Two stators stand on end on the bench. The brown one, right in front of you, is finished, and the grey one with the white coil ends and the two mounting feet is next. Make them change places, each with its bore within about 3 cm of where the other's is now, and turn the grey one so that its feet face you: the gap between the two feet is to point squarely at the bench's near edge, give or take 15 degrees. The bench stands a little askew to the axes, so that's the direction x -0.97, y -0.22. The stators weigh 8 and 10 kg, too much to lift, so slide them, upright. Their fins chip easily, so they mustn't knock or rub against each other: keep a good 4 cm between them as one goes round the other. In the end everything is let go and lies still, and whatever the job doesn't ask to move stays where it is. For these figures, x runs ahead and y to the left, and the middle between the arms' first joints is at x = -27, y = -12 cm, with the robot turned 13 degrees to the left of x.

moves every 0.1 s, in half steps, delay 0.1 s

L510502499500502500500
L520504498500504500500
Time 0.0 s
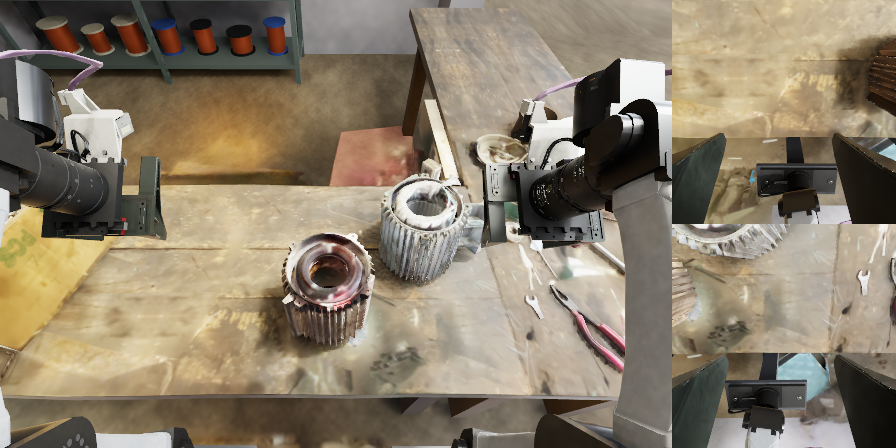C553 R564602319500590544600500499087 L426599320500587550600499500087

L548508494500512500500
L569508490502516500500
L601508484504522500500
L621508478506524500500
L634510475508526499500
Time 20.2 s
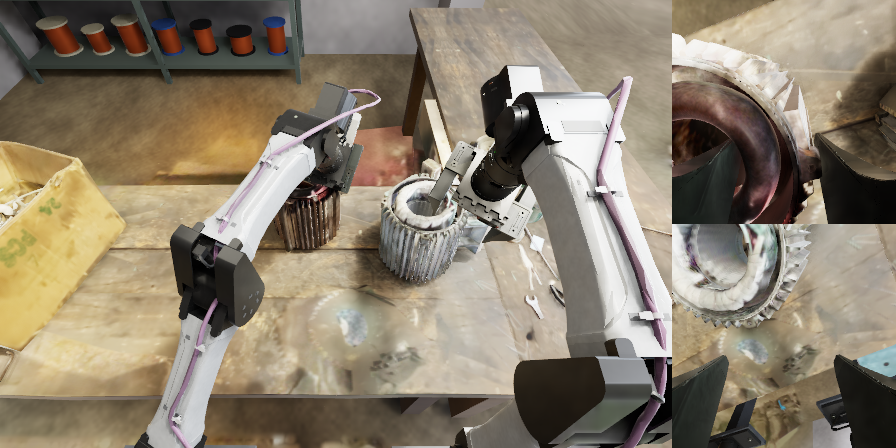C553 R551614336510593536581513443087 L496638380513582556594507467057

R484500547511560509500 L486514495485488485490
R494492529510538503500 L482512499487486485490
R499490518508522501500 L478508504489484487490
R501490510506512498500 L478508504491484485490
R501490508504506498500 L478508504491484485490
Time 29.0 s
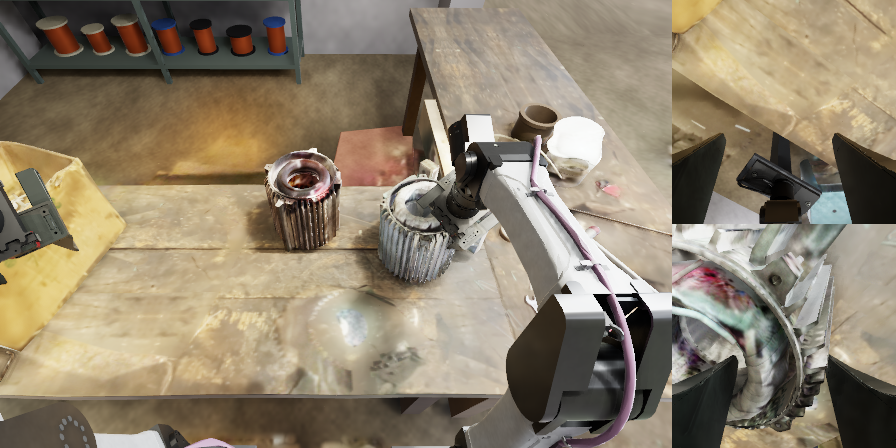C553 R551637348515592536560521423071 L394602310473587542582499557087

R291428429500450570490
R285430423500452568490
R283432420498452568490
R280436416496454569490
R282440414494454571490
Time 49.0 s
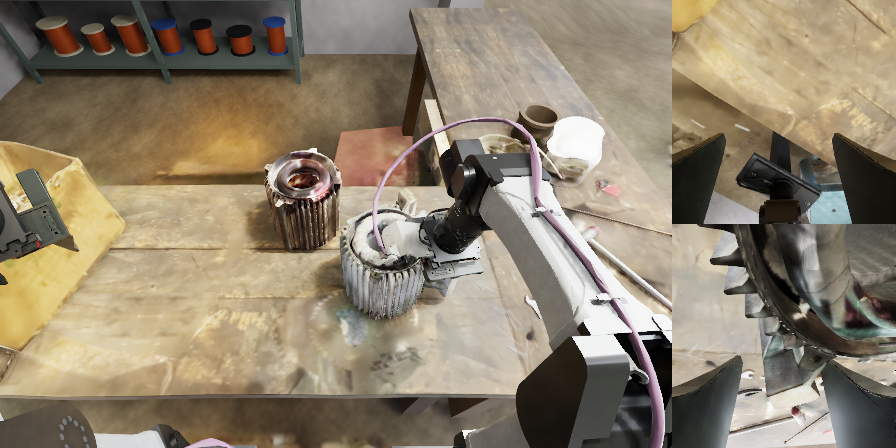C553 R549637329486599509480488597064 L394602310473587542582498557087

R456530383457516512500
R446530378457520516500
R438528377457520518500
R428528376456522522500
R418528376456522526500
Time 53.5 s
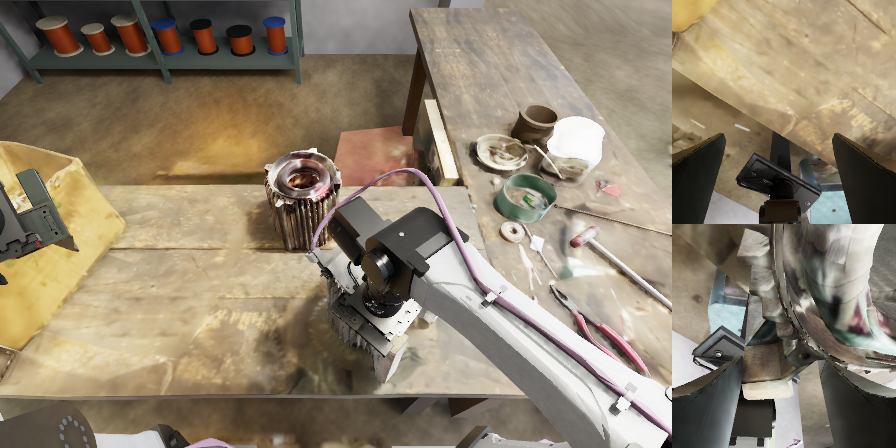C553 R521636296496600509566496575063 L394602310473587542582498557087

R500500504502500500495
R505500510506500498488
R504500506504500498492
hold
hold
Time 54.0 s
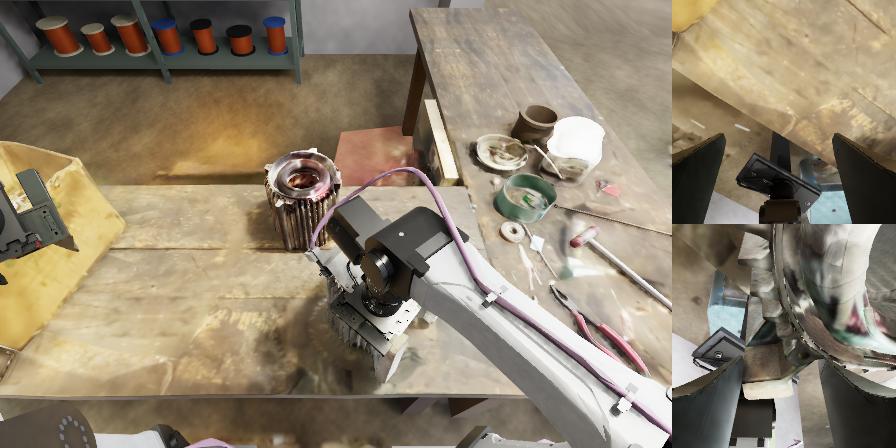C553 R521636296496599510567495575061 L394602310473587542582498557087

R489502493498502498500
R477502484498504496500
R460502473489504509500
R444500458478502522500
R438498451472500530500
R425496440467496537500
R418494434465496541500
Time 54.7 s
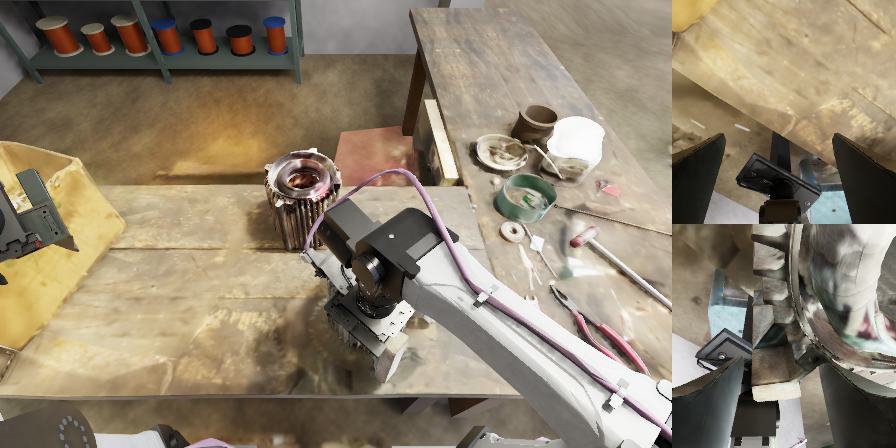C553 R519636295497599510567494574062 L394602310473587542582498557087

R414492429461494543500
R410492427462494545500
R407490423460492547500
R403488420458492548500
R399488416456492550500
R394486412454492552500
R390484409452494554500
R380484408452500554500
R370482406450508552500
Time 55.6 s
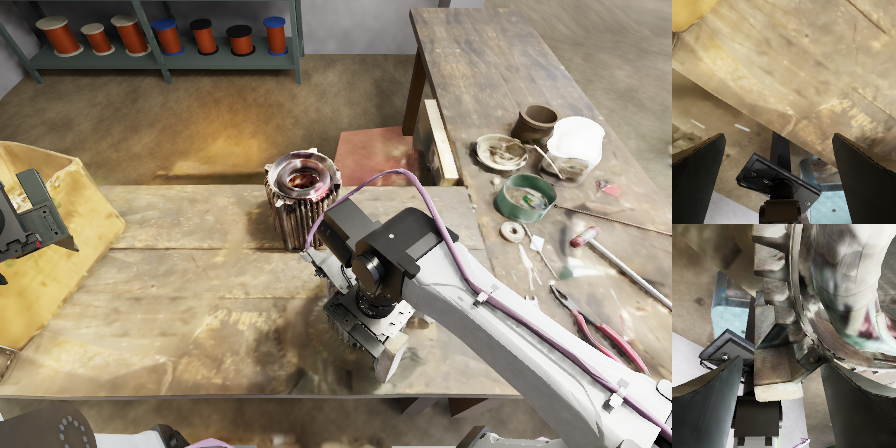C553 R518636295497599510569495572064 L394602310473587542582498557087

R362482407452514550500
R356480407452518550500
R350480410454520552500
R349480416456524550500
R349480422458526550507
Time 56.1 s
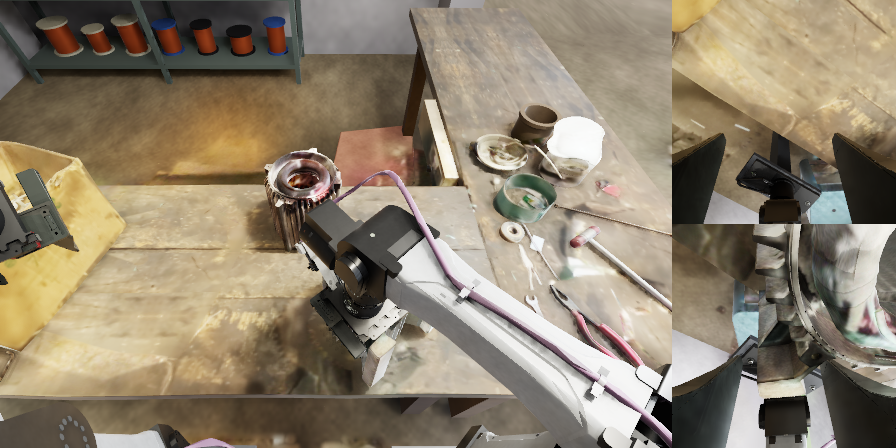C553 R512635294497600509579497561064 L394602310473587542582498557087

R348480428460528547500
R348482434462530547500
R349482440466530547500
R351482448468532545500
R354482454469532543500
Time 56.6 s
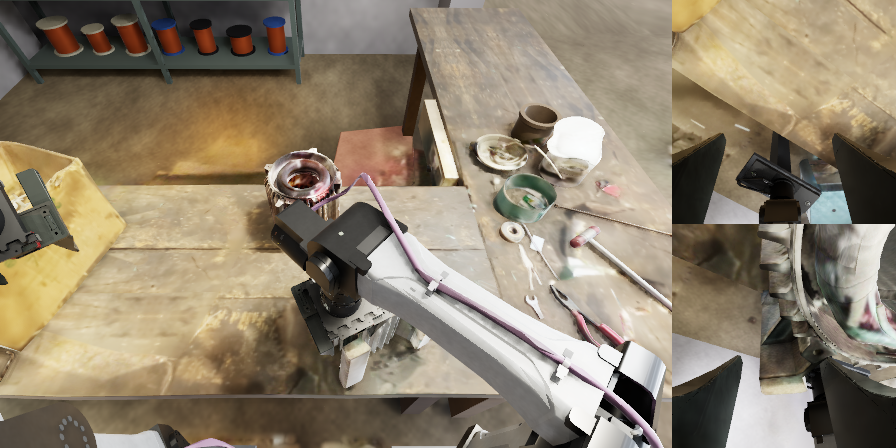C553 R503634293497599510591499542064 L394602310473587542582498557087

R354484462473534542500
R357484468475534540500
R362486475479536540500
R364486481481538538500
R367488489485538535500
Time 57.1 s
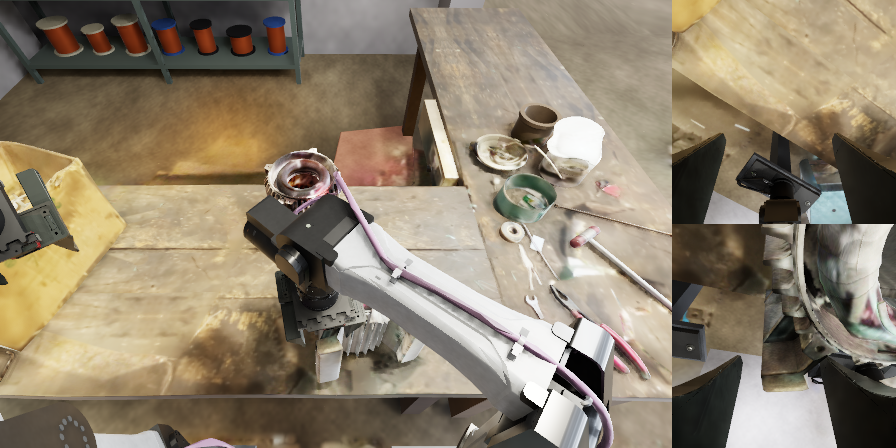C553 R494634295497599511598501520064 L394602310473587542582498557087

R369490497487540535500
R372490501489540535500
R374492504489542533500
R389492497490530531500
R403494492490520531500
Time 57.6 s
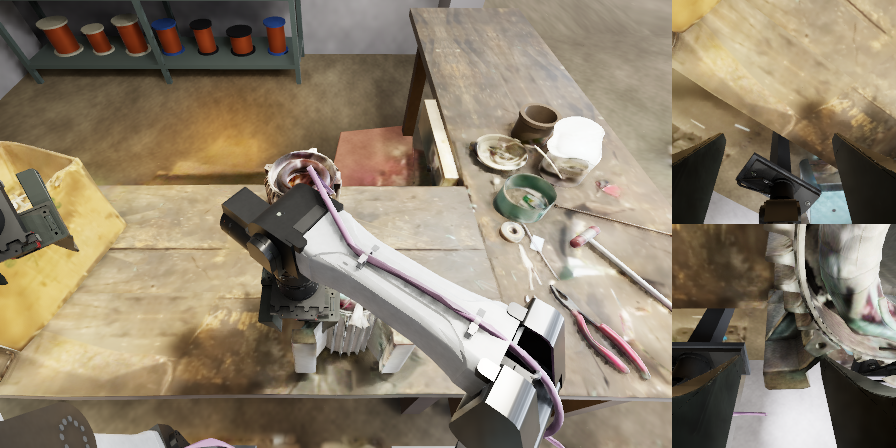C553 R485633299498599512600502497064 L394602310473587542582498557087

R439502491494510519500
R467508493495508508500
R496514498498506496500
R524518504499504484500
R520518502499504486500
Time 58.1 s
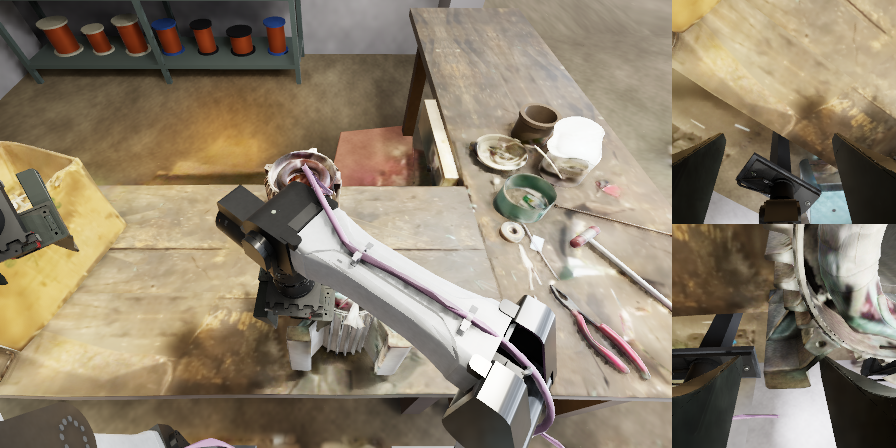C553 R484633299499599513600502492063 L394602310473587542582498557087

R514518501499504488500
R510514497497502490500
R508514495497502492500
R505512494497502492500
R505512494498502494500
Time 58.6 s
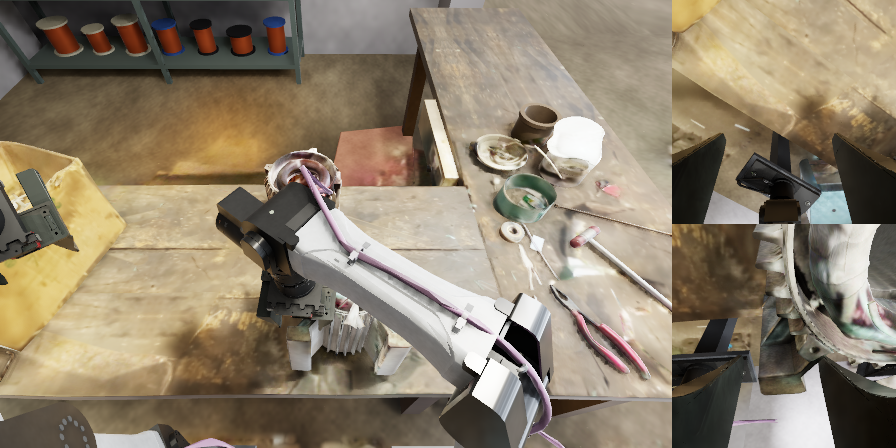C553 R485634300502599514600499492062 L394602310473587542582498557087

R506512496498502494500
R504508496496504496500
R504508496
R502504496
R500500496
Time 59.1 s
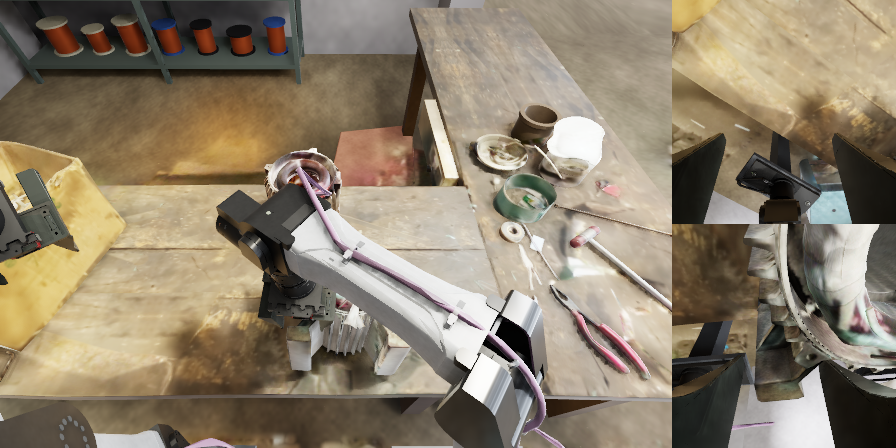C553 R486635300505599513600497491062 L394602310473587542582498557087

R500500496
R500500496
hold
hold
hold
R501486488496496502514
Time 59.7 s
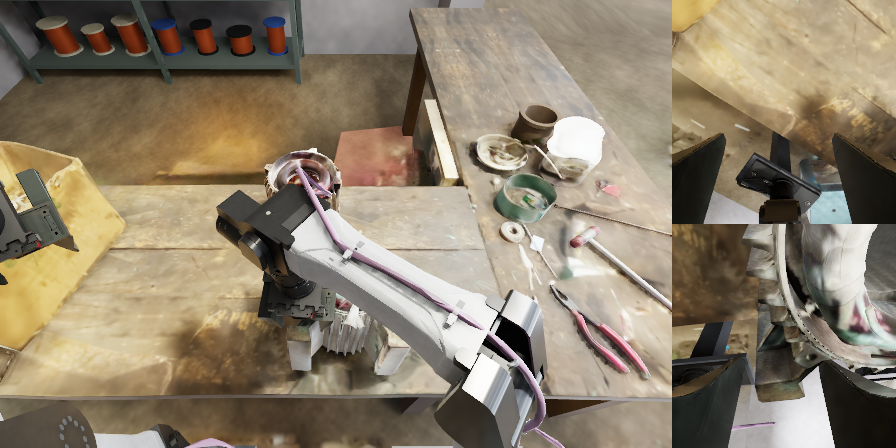C553 R486635300505599513599497490062 L394602310473587542582498557087

R502472478494494504508
R499450482501496510500
R493430493507496517500
R488414499514496525500
R490404499516496527500
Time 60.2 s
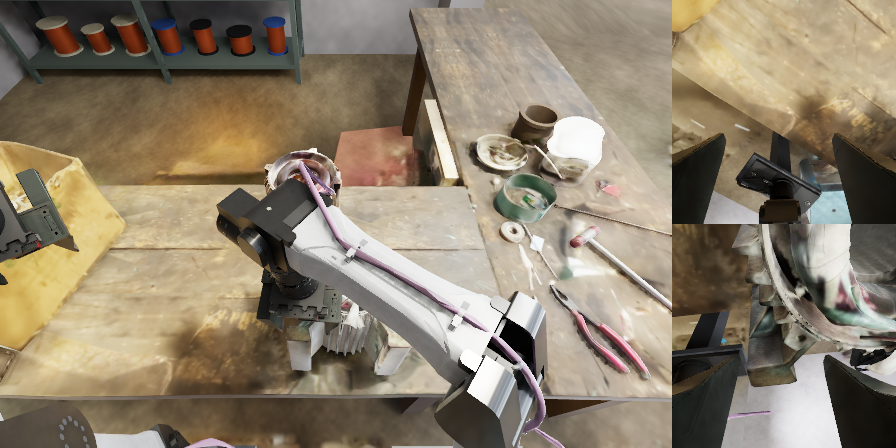C553 R487632298505599510599496491070 L394602310473587542582498557087

R525394514518498525508
R561392533522500520507
R597412554524500518513
R618436567525498516509
R627462562523494512506
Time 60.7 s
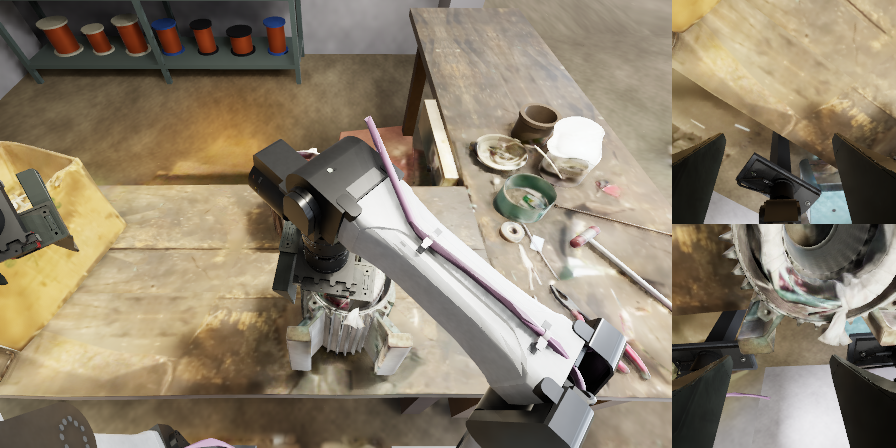C553 R497617304495598520599507486083 L394602310473587542582498557087

R625484556519490508500
R593492536512486505500
R562494521510484503500
R527490506508484503500
R508488497506486505500
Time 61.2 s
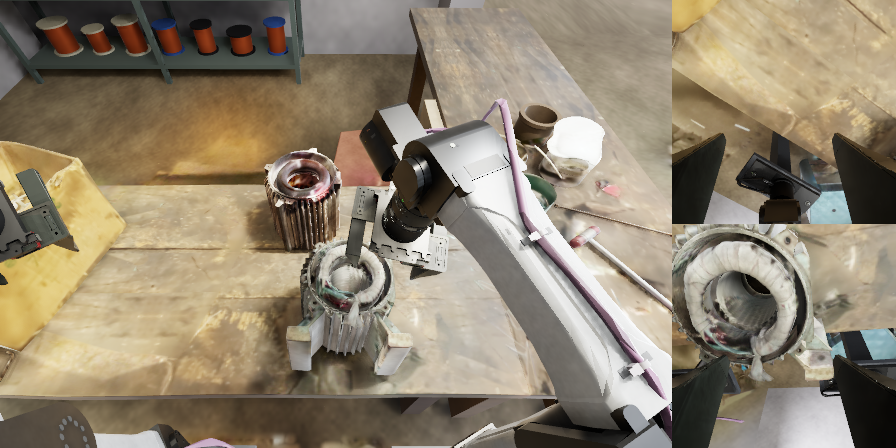C553 R518616315493596528598512484086 L394602310473587542582498557087

R502484496506488505500
R500484496506492505500
R500484496506494505500
R500484496506494505500
R502486498506496503500
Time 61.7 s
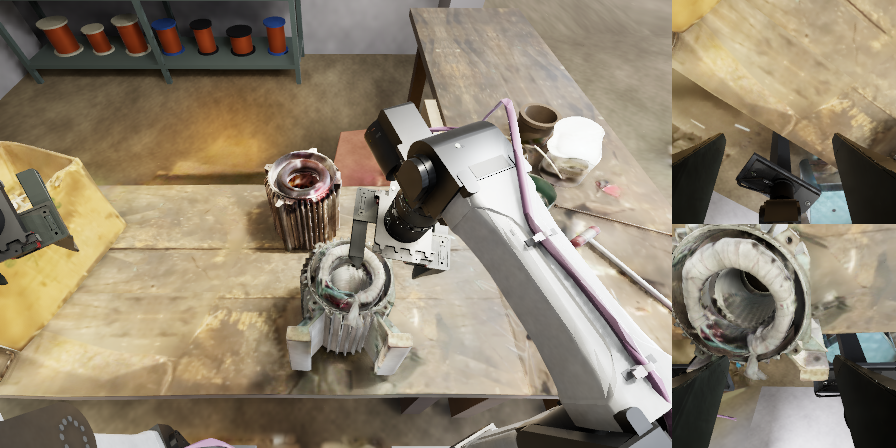C553 R519615315491595528598513488086 L394602310473587542582498557087

R502492498
hold
hold
hold
hold
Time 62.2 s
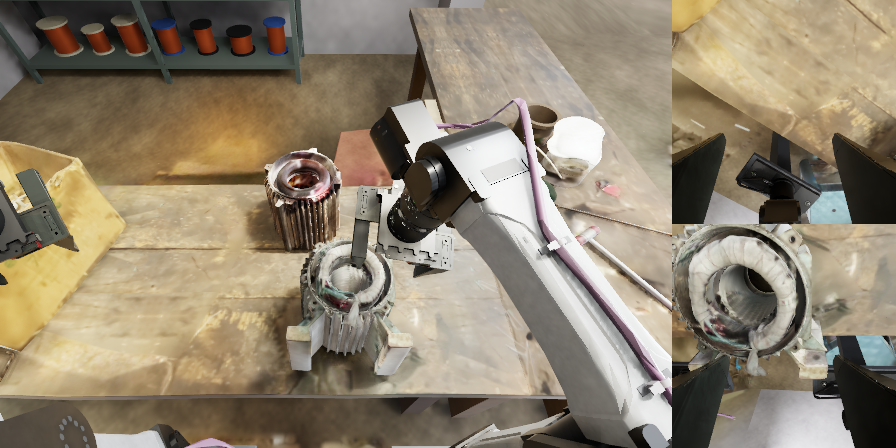C553 R519614315489595530598514490086 L394602310473587542582498557087

hold
R500506504
R500510504
R501524508
R501534510
R503546508
R502554506
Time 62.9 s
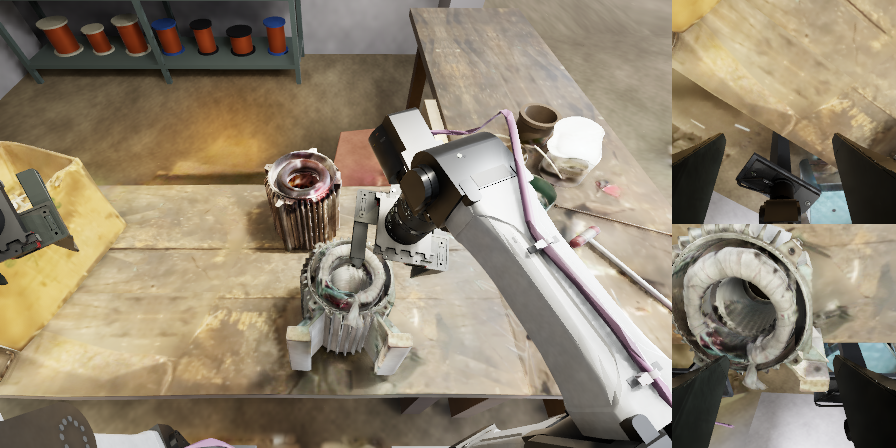C553 R519620317489594531598515490086 L394602310473587542582498557087

R502558502
R502558498
R502556496
R502554494
R502544494
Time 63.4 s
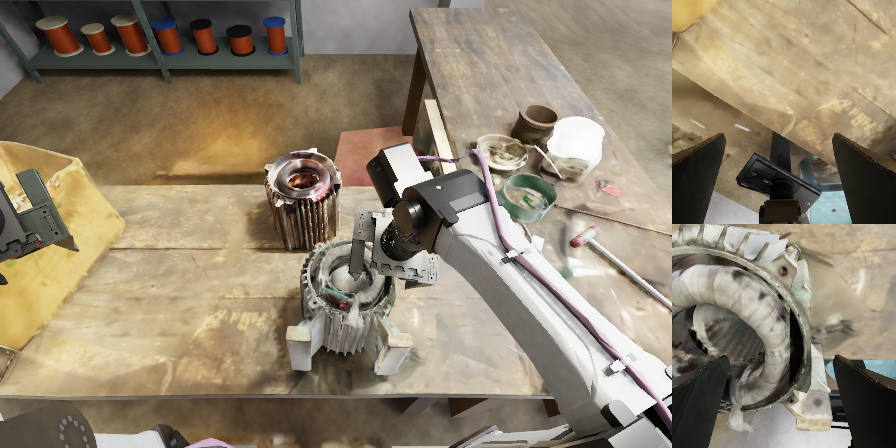C553 R519632318489595531598514490086 L394602310473587542582498557087

R502536494
R500522496500500500494
R500514498500500500494
R500504498500500500488
R500500498500500500488
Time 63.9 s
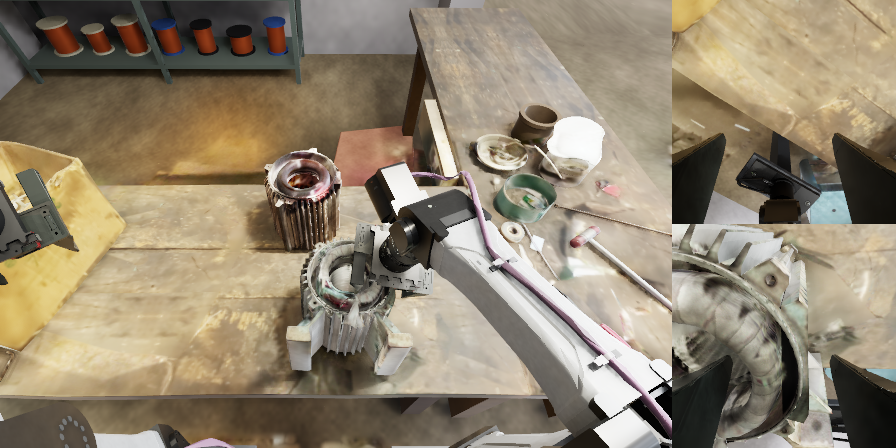C553 R519639317490595530598514490079 L394602310473587542582498557087

R500498498500500500488
R500498498500500500488
R500498498500500500488
R500498498500500500488
R502500498500500500488
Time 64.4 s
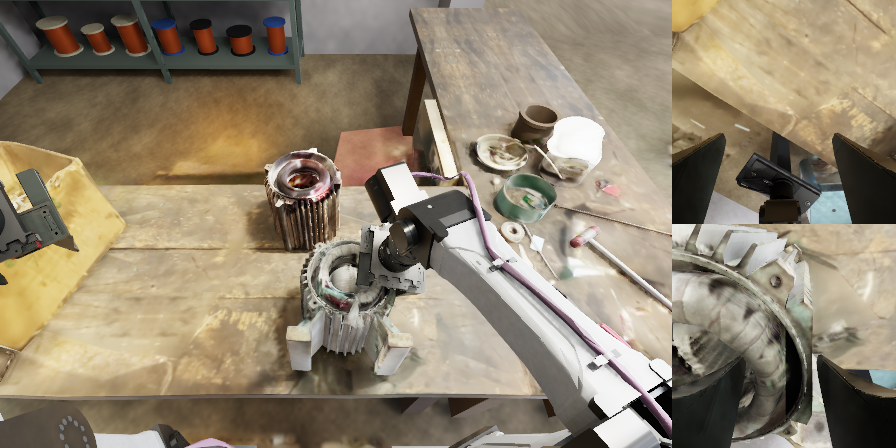C553 R518638318488595530598516490057 L394602310473587542582498557087

R506500498500500498488
R506500496500498498488
R504500496500496498488
R502500496500496498488
R502500496500496498494
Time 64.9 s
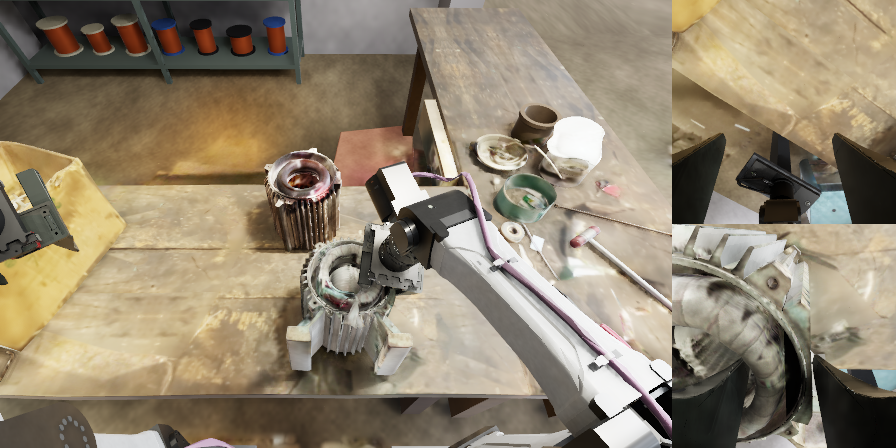C553 R518638318488594531598516488052 L394602310473587542582498557087

R502500498500496498494
R502500498502496498494
R500500498502496498504
hold
hold
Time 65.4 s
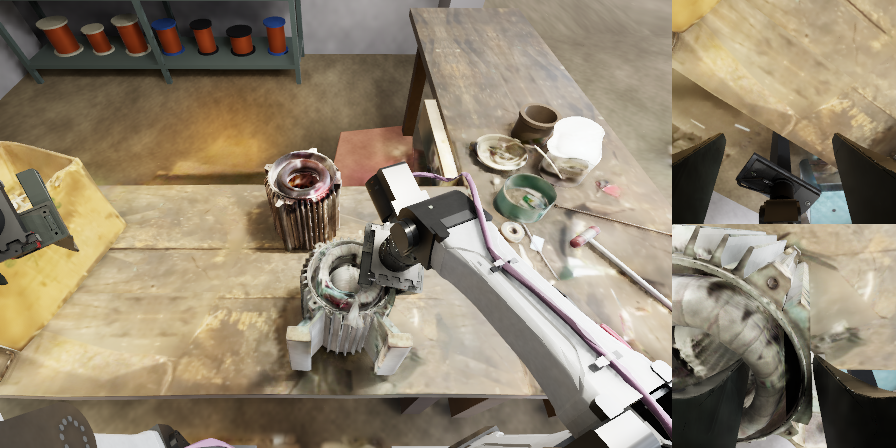C553 R518638318488594531598516488052 L394602310473587542582498557087

R504500500
R504500500
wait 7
R470484502503496514500
R438468507504494530500
R420456505503492540500
R400442504504490550500
R392436505504490554500
R384430504505490560500
R380426502505488562500
R374422500503488564500
R368418501504486568500
R361414499504486570500
R356410500504484572500
R350406500504484576500
R344406503504486574500
R336406505504486574500
R328406508504486574500
R322404511504486574500
R314404513502486574500
R307404516502488576500
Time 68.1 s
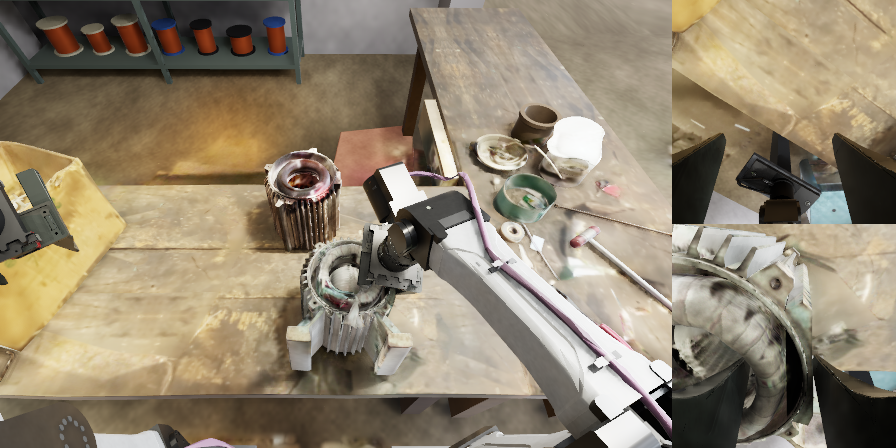C553 R518638318490594532598514489052 L394602310473587542582498557087

R299402519503488580500
R291402519503490582500
R295402517501490586500
R298400513499492588500
R338422509498496572500
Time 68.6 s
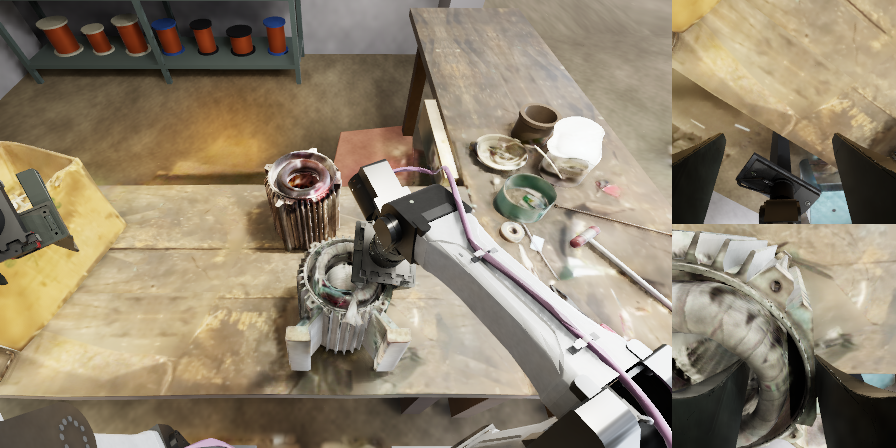C553 R517639320495594532599508491051 L394602310473587542582498557087

R376444508496498552500
R420464505497502532500
R464482503495504510500
R458482505497504514504
R453484510499504516504
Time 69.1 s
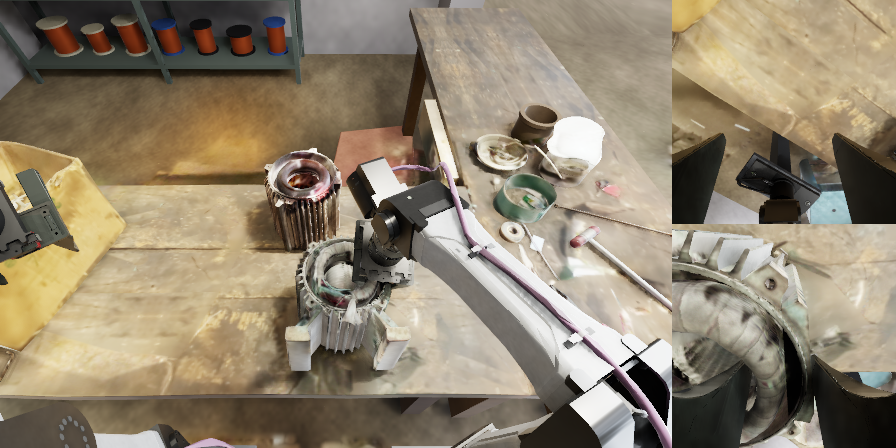C553 R517638320496595531599507492047 L394602310473587542582498557087

R453486510499506518500
R453486510499506518500
R453486510499506518500
R453486510499506518500
R455486510499506518500
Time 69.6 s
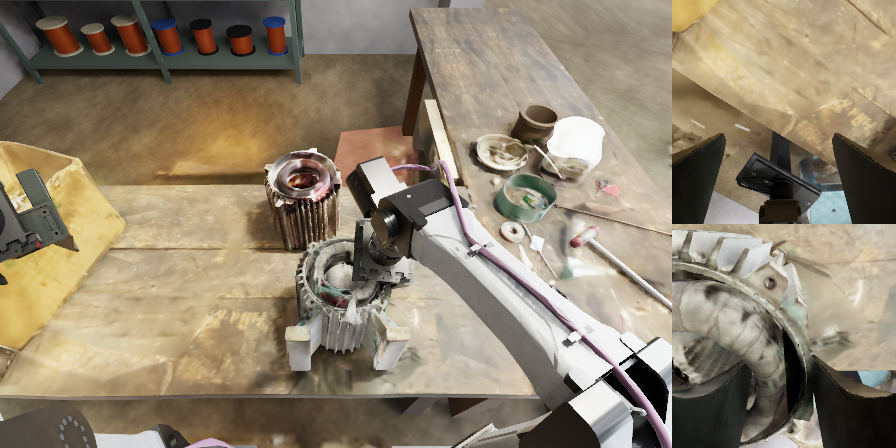C553 R517638320497595530599506492047 L394602310473587542582498557087

R454486508501506518500
R454484508501506518500
R454486508502506520500
R454484508502504520504
R454484508502506520500
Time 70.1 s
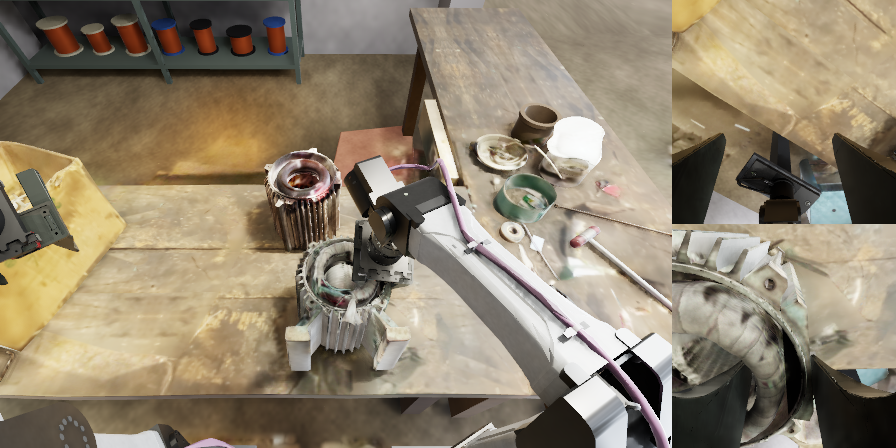C553 R517638320498595530600505492047 L394602310473587542582498557087

R454484508502504520500
R454484508502506520500
R454486508502506520500
R454484508502504520500
R500500500500500500500
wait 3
R456482506504498520490
R418462509507496540490
R392446509508494551490
R366430507507490564490
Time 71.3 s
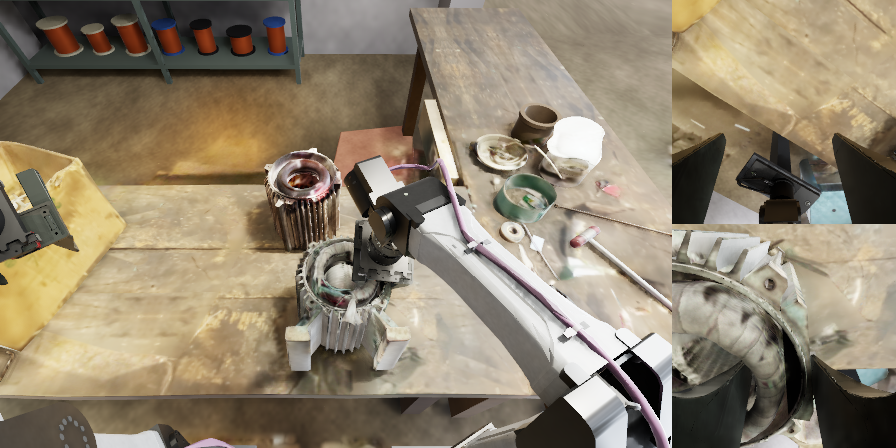C553 R517638320498595530600505492047 L394602310473587542582498557087

R358424506508490570490
R348416504508488574490
R342412503508488578490
R336406501509486580490
R331402500507486584490
R325396500507484588490
R319392497507484590490
R315388493506484592490
R313388491503484590490
R311388489501484588490
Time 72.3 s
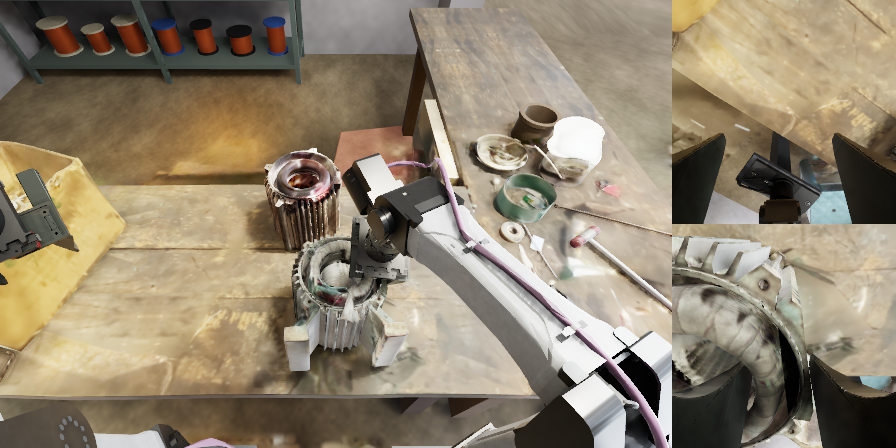C553 R515638322495594533599508493046 L394602310473587542582498557087

R307388490501486586490
R303388490501486586490
R299388490501488586490
R298390488499488586490
R306390486499490586490
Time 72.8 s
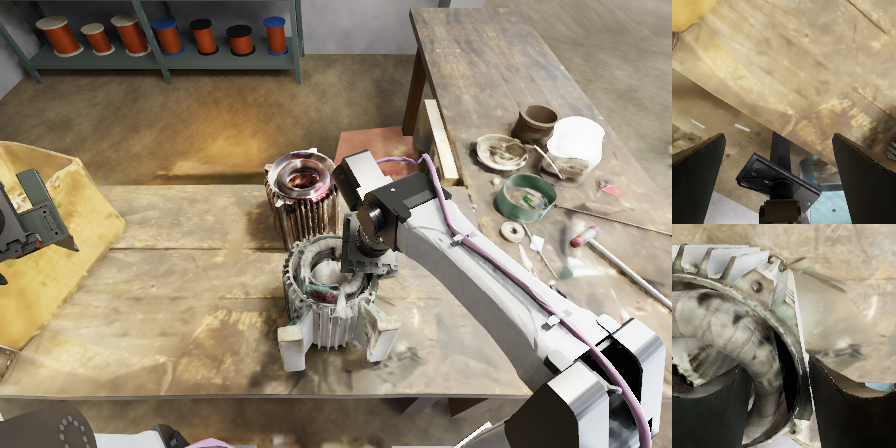C553 R511637324494594534600508495045 L394602310473587542582498557087

R318390483497490585490
R370420485495496563490
R419450489495502541490
R475476486493506515490
R527502484491510491490
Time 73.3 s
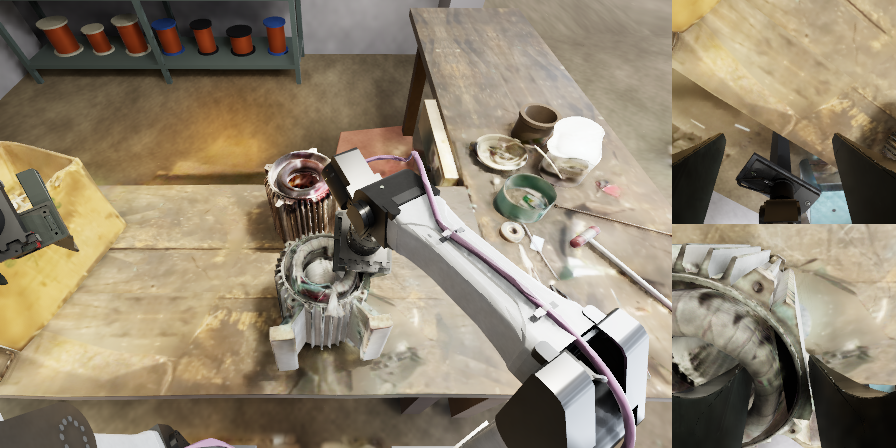C553 R508637325493594533600509496045 L394602310473587542582498557087

R523500486493510493490
R517498489496510494490
R517498489496510494490
R517498491496510494490
R517498489496510494490
R517498489496510494490
R515498489496510494490
R517498489496510494490
R517498491496510494490
R515498489496510494490
R517498489496510494490
R517498491496510494490
R515498489496510494490
R506498496498504498521
R496500502500500502521
R498502504500500502537
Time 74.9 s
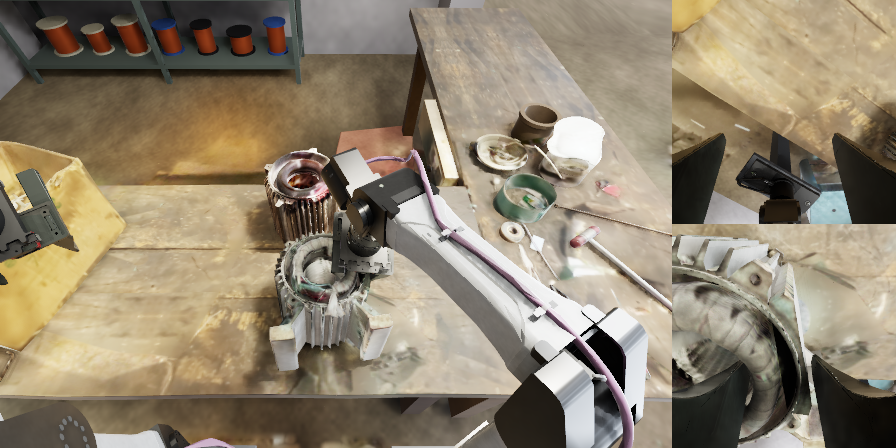C553 R508637323493595531600508497057 L394602310473587542582498557087

R505500512504504500523
R511502511504506498513
R511502511504506496500
R513502511504506496500
R513502511504508496500
R511476511504506496500
R511450509504506496500
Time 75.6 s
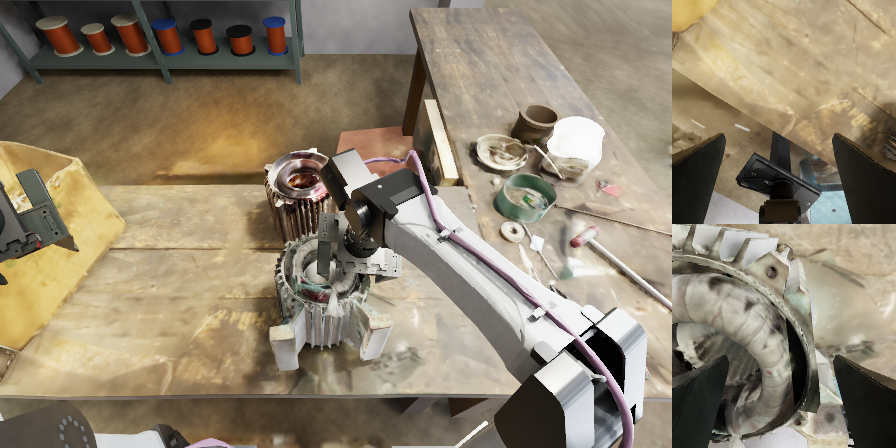C553 R506637323490595530599511499086 L394602310473587542582498557087

R509424511504506498500
R509420513504506498500
R500426552514494497500
R491432591524482496500
R488458623530472494500
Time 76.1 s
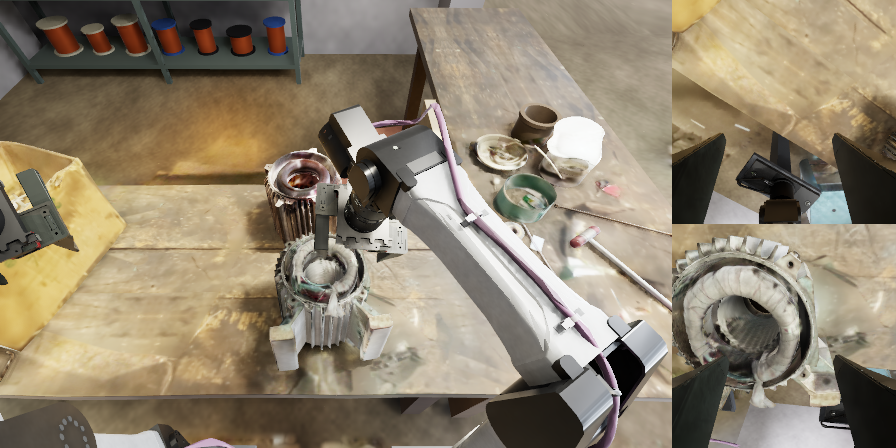C553 R505619327487592536599513502086 L394602310473587542582498557087

R493482639531468491500
R492500649531466491500
R488508647529462492500
R486512646529460492500
R482516646532460493500
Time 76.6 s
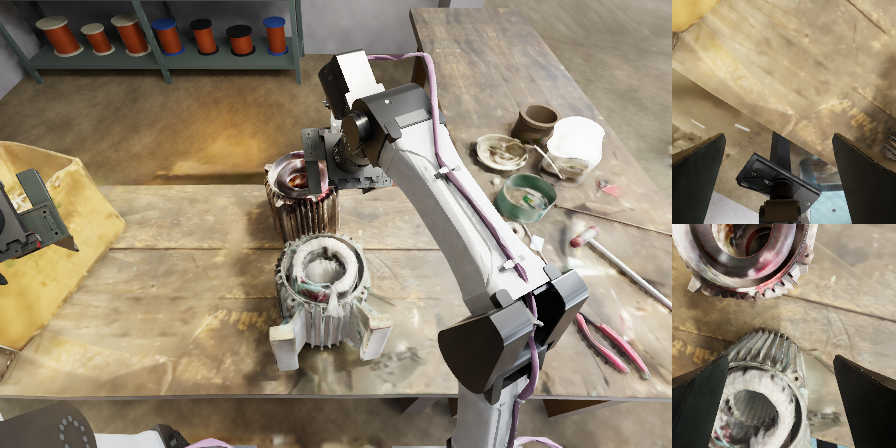C553 R500612357478580556597510524086 L394602310473587542582498557087

R484518626528464494500
R489522605522468494500
R494520575514474495500
R496518554510480495500
R501516532504488498500
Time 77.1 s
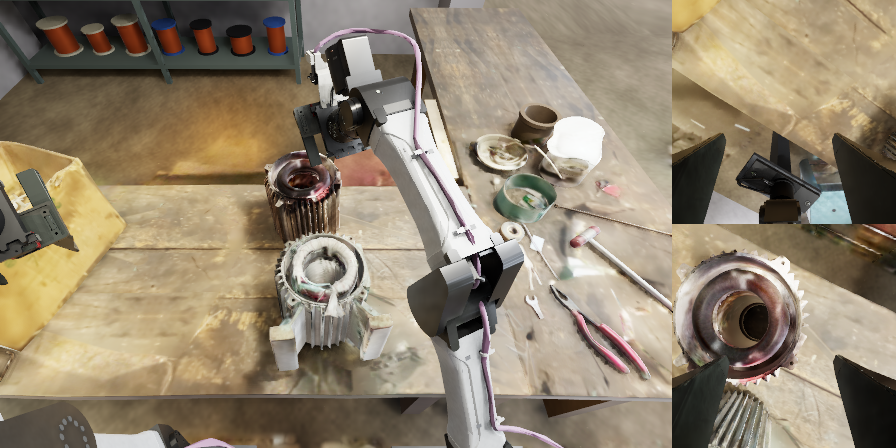C553 R496613380467569564590502544086 L394602310473587542582498557087

R503518516498494498500
R507522507
R509524509
R511526507494502498500
R511526509494502498500
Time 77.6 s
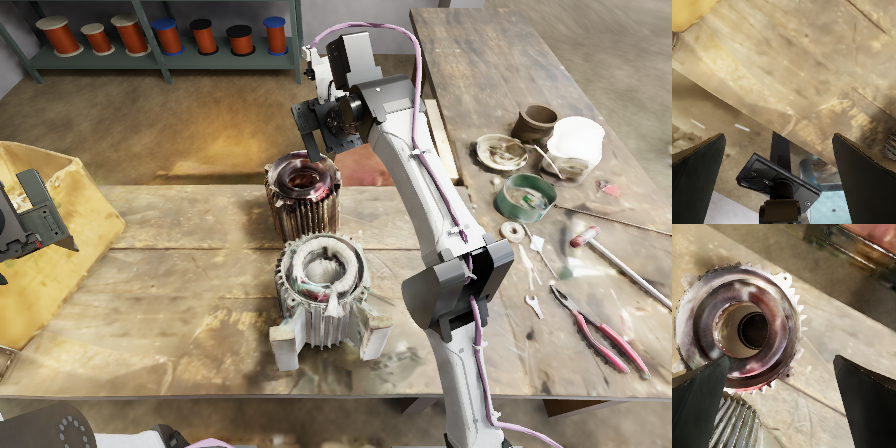C553 R495612382464567565588500548086 L394602310473587542582498557087

R509524507
R504520506
R502508502
R500494500
R500490498
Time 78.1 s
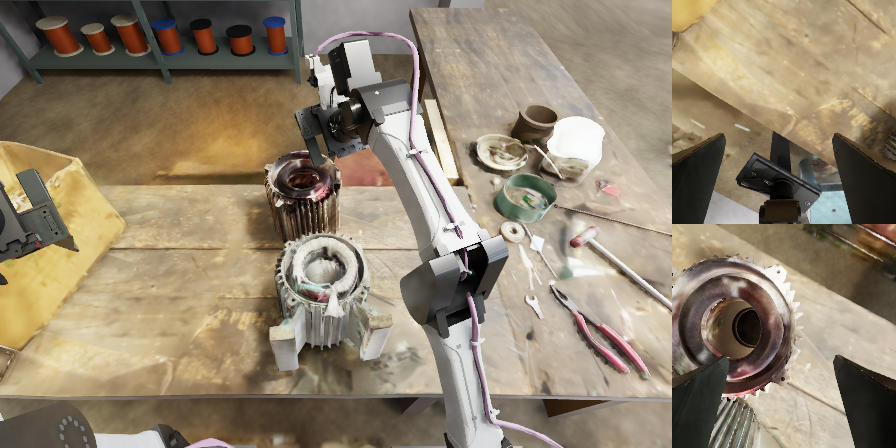C553 R496616383466570563588501547086 L394602310473587542582498557087

R500490498
R500492498
R500492498
R500492498
R500492498
R500492498
R502492498
R500496500
R498502502
R495516506
R493532509496500498500
R491546511494500497500
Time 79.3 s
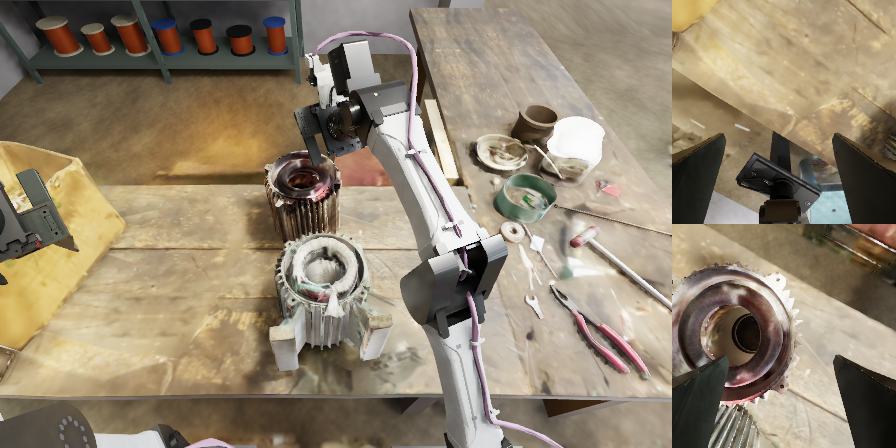C553 R495617384465569564588501547086 L394602310473587542582498557087

R487558517494500497500
R484578523494500497500
R484602523488500495500
R488614519483500493500
R488604519485500493500
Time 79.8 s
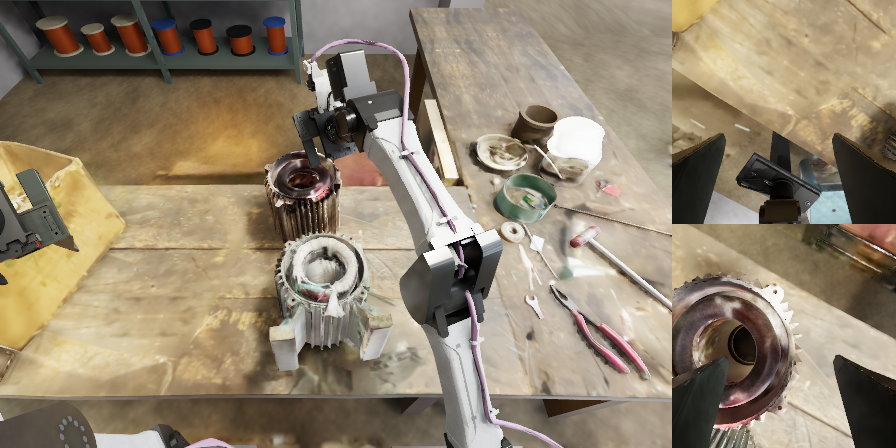C553 R494622388464567565588501547086 L394602310473587542582498557087

R489598515488500495500
R489592513488500495500
R493580507488500495494
R492568505490500495494
R494558502490500495488
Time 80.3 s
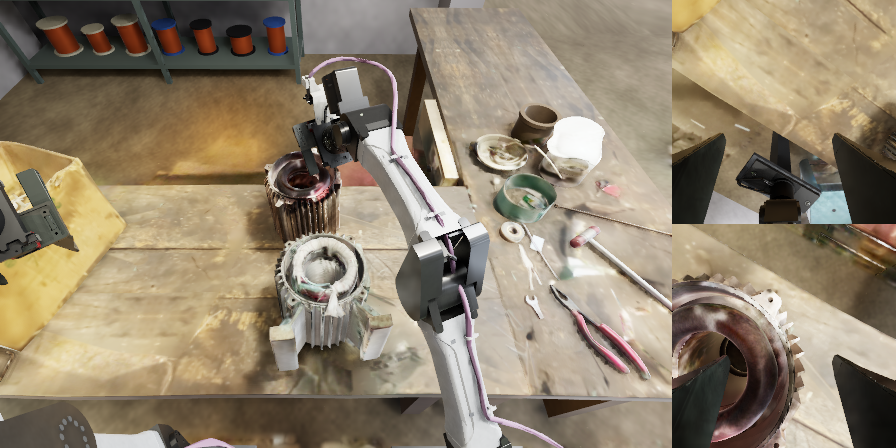C553 R493630391465568564588501547083 L394602310473587542582498557087

R498556500490502495488
R496556500490500495488
R498550498492500497488
R498550498492502497488
R500548498492502495488
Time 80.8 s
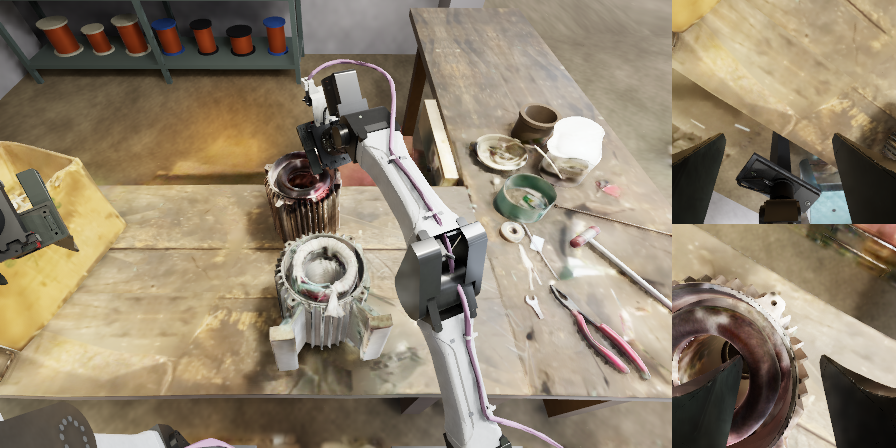C553 R491633391463569563587502549061 L394602310473587542582498557087

R506528502496504494488
R506514503498504496488
R506514503498504496494
R506512503498504496494
R506512503498504496494
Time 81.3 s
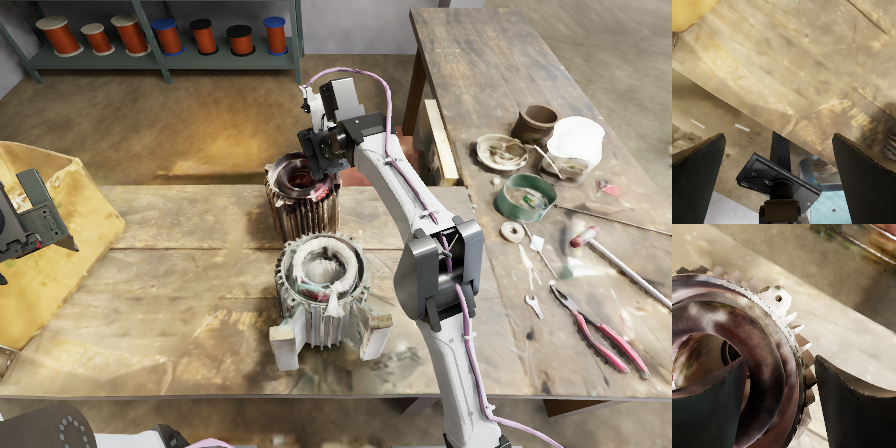C553 R491635391463570561587503549055 L394602310473587542582498557087

R506512503498504496504
R506512503
R506512503
R506512503
R504510504
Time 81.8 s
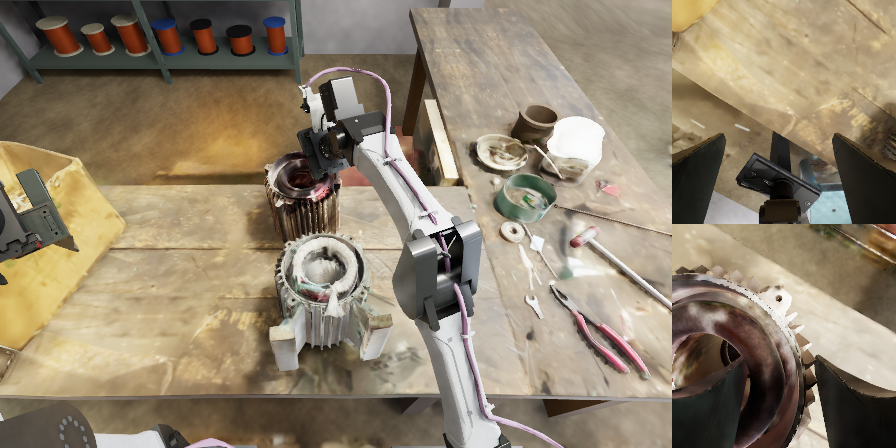C553 R491636391464571561587502549055 L394602310473587542582498557087

R504510502
R504510502
R504510502
R504510502
R502512502
R502510502
R502510502
R552494524507516491490
R602480544515530483490
